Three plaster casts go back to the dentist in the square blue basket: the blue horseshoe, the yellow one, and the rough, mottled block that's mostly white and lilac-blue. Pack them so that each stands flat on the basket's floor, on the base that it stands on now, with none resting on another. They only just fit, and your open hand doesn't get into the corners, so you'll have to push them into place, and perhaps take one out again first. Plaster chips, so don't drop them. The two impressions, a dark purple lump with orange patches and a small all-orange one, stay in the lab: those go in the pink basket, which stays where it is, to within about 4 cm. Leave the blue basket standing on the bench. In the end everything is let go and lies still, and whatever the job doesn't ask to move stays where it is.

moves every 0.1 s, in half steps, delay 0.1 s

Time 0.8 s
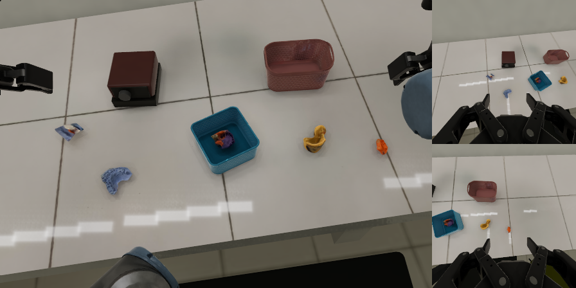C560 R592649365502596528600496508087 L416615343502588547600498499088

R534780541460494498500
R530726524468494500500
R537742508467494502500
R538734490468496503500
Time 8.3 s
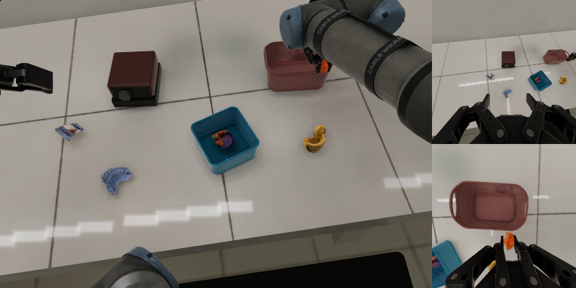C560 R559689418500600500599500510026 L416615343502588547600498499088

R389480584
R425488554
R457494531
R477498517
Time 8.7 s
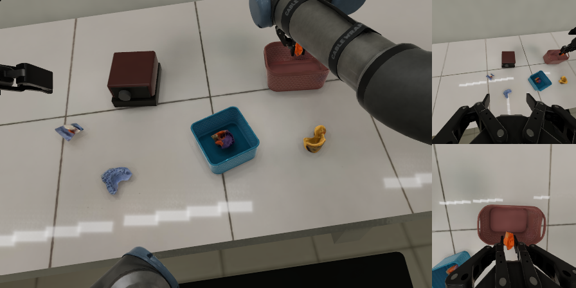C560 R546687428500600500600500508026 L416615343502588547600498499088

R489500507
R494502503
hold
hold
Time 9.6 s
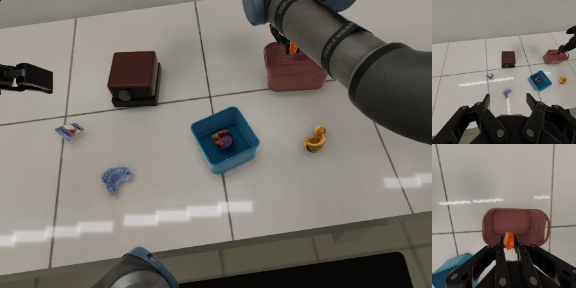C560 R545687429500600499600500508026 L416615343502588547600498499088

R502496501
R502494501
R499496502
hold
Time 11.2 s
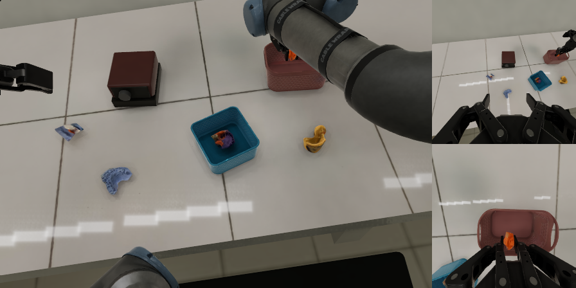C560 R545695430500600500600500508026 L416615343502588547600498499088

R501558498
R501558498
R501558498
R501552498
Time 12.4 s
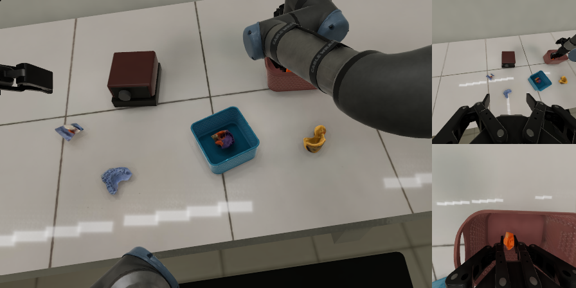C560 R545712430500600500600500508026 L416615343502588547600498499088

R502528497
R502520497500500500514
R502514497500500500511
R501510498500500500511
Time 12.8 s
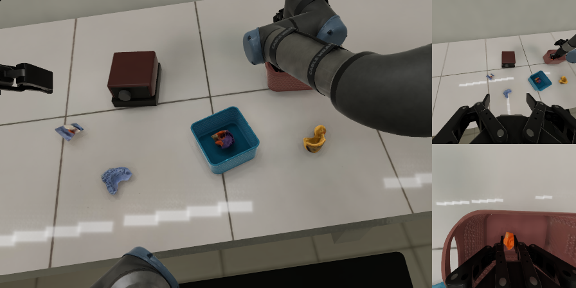C560 R545715430500600500600500508026 L416615343502588547600498499088

R501506498500500500511
R500502500500500500506
R500500500
hold
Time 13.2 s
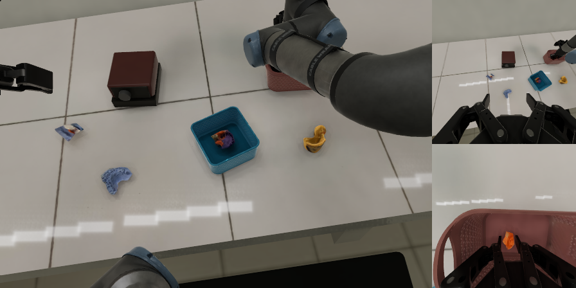C560 R545716429500600500600500508037 L416615343502588547600498499088

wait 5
R500458500
R500416500
R495378497
R491350492
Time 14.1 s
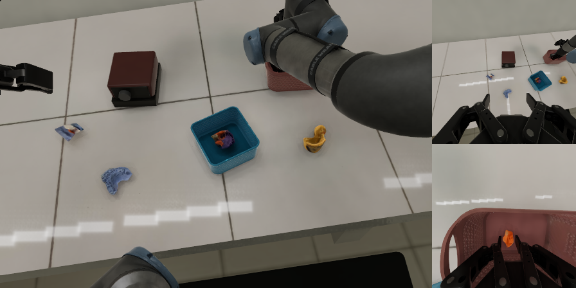C560 R545711429500600500600500508037 L416615343502588547600498499088

R470350471500500500540
R453356450500500500540
R457394454500500500540
R467430465500500500540
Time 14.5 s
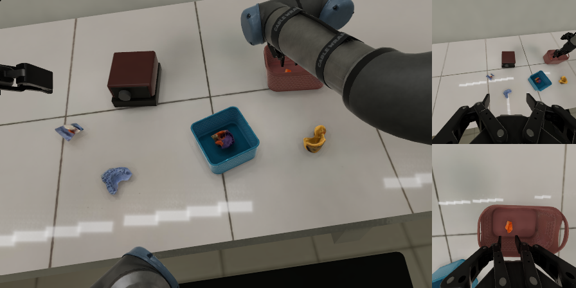C560 R541694426500600500600500508050 L416615343502588547600498499088

R481462477500500500529
R489480487500500500515
R494490494
R498494496
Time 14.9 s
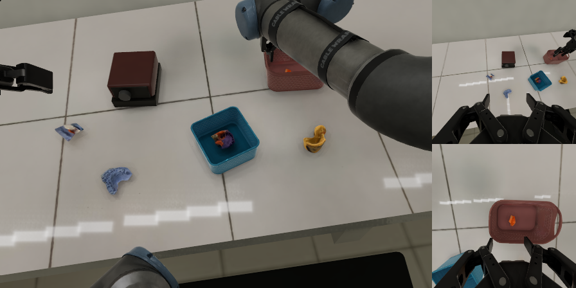C560 R539689423500600499600500508079 L416615343502588547600498499088

R498496499
hold
hold
hold
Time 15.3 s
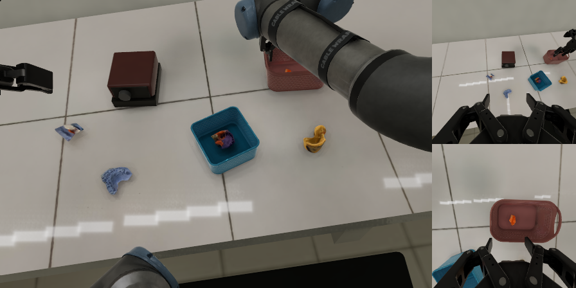C560 R539689423500600500600500508079 L416615343502588547600498499088

hold
R486504492500502500500
R453508466500508500500
R403516428500514500500
R354522381500522500500
R315530336500530500500
R350524360500526500500
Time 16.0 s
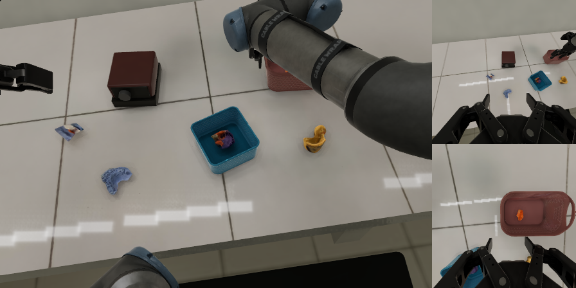C560 R526691413500600499600500501079 L416615343502588547600498499088

R343528336502528501500
R350532319502530501500
R355534303500532500500
R372532309500530500500
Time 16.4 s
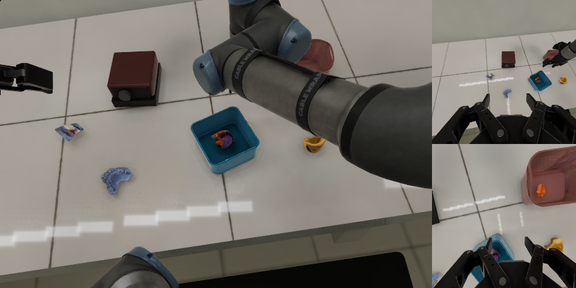C560 R507694393500600500599500489079 L416615343502588547600498499088

R404526346500524500500
R439518393500516500500
R465512436500510500500
R484506468
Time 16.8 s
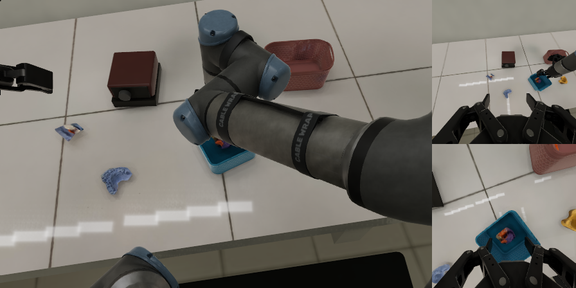C560 R496697375500600500598500480079 L416615343502588547600498499088

R493504484
R497502494
hold
hold
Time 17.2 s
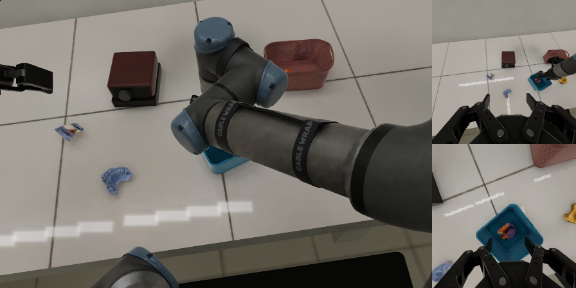C560 R495697373500600500598500478079 L416615343502588547600498499088

hold
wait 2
R502512501500502500506
R502524501500504500506
R502536501500506500506
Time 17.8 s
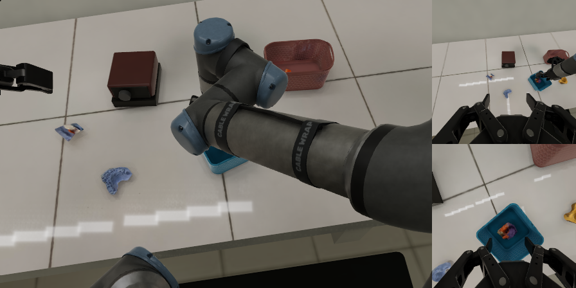C560 R495698373500600500598500478079 L416615343502588547600498499088

R503546499500506500506
R503550499500506500500
R503546499500506500500
R503546499
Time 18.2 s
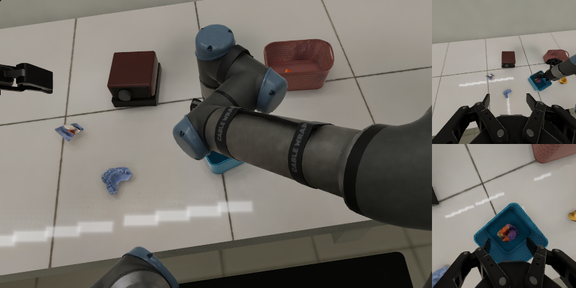C560 R495703373500600500597500476085 L416615343502588547600498499088

R503548499
R503550499
R503552499
R503552499
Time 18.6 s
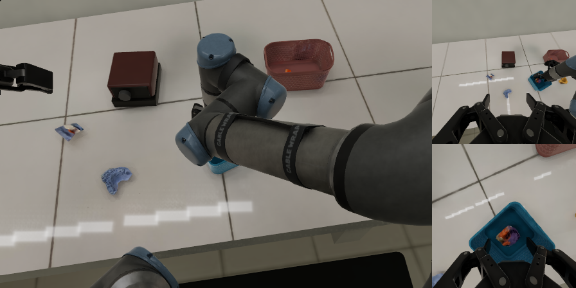C560 R495708373500600500597500474085 L416615343502588547600498499088

R503552499
R503538499
R503526499
R503516499498500499460
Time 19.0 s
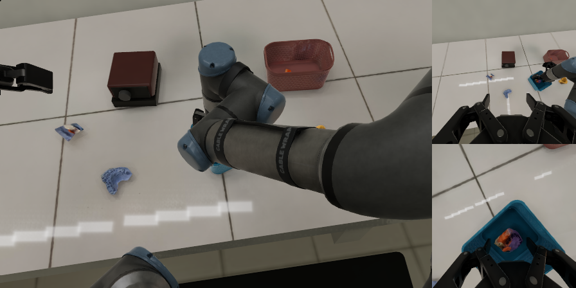C560 R495713373500600500597500474085 L416615343502588547600498499088

R502510501498500499460
R502506501498500499460
R502504501
R500500500500500500460
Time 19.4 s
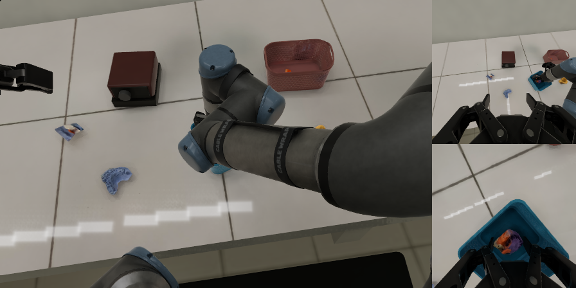C560 R495714373500600500597500474068 L416615343502588547600498499088

R500500500500500500460
R500500500500500500460
R500500500500500500460
hold
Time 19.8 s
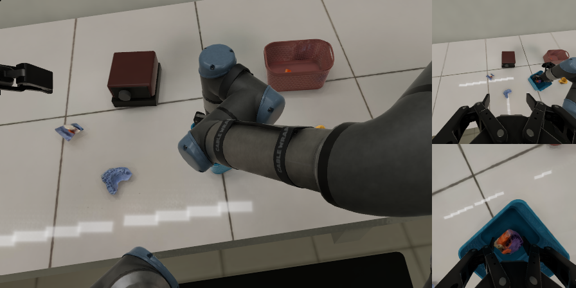C560 R495714373500600500597500474068 L416615343502588547600498499088

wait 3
R500462500
R500424500
R506388506
R509360512
R529360530
R546366548
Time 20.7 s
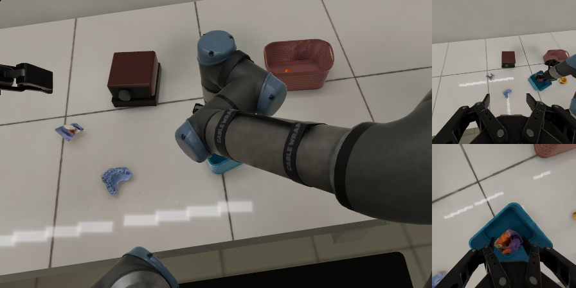C560 R496704374500600499597499474068 L416615343502588547600498499088

R542400543
R532432532
R520458518
R510476510
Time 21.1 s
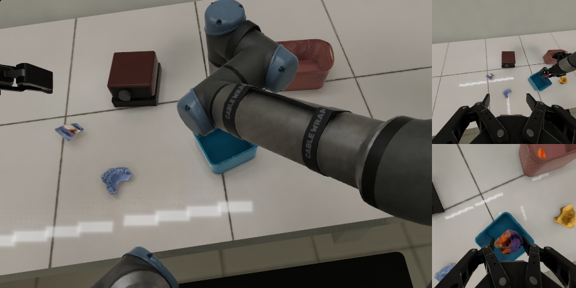C560 R500691378500600499597500474068 L416615343502588547600498499088

R502486504
R500496500
R497502498
R496506495
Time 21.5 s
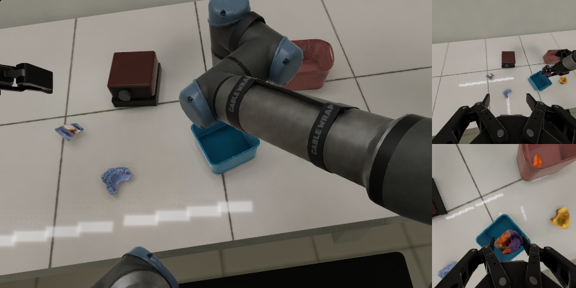C560 R502688380500600500597500474068 L416615343502588547600498499088

R496506495
R498508496
R498506496
R499504497
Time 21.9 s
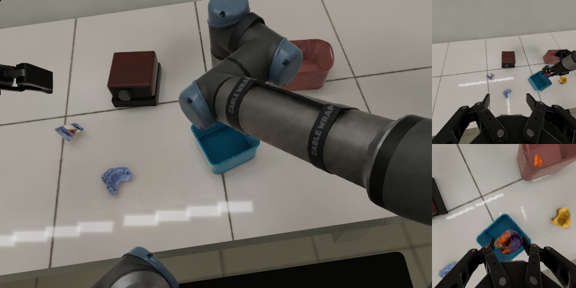C560 R501688379500600500597500474068 L416615343502588547600498499088

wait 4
R510498519500504500490
R537494565500510500490
R580486629500522500490
R635478695500532500490
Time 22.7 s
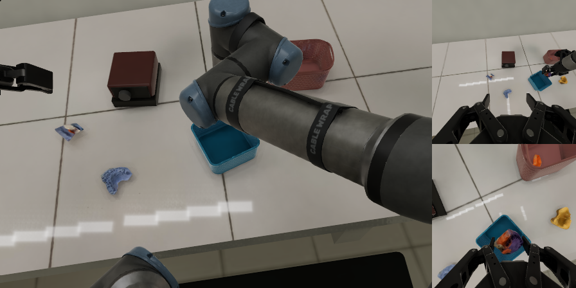C560 R503689382500600500596500473068 L416615343502588547600498499088

R621482671500528500490
R668480701500534500490
R710482713500538500490
R678486672500532500490
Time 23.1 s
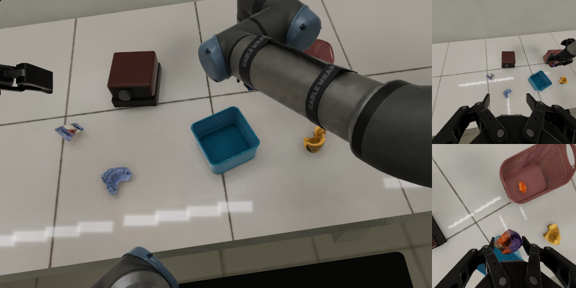C560 R518687403500600500592500461068 L416615343502588547600498499088

R706488672500534500490
R706490651500532500490
R683492624500528500490
R636494585500520500490
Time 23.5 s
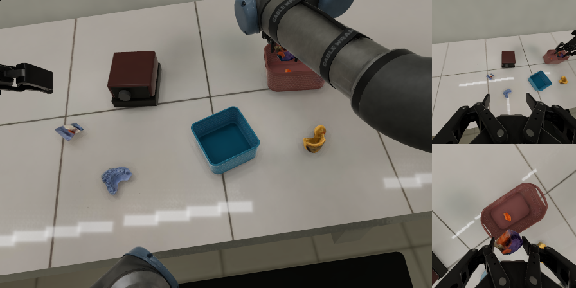C560 R545685427500600499585500447068 L416615343502588547600498499088

R586496552500512500490
R545498526500506500490
R523498513
R510498506
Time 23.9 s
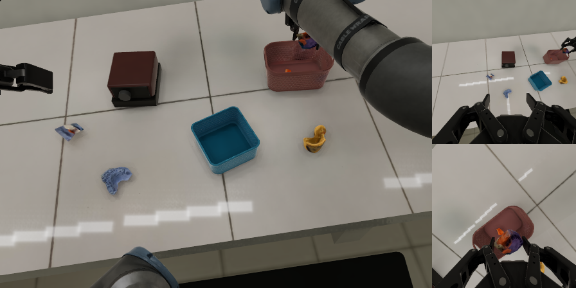C560 R555685433500600499582500443068 L416615343502588547600498499088

R505498503
hold
hold
hold
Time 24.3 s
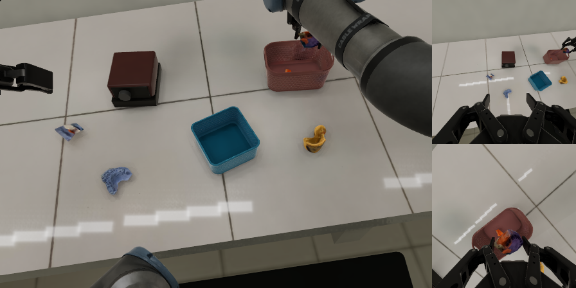C560 R556685433500600499582500442068 L416615343502588547600498499088

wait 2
R498512499
R498524499
R499536502
R500546500
R500550500
R500552500
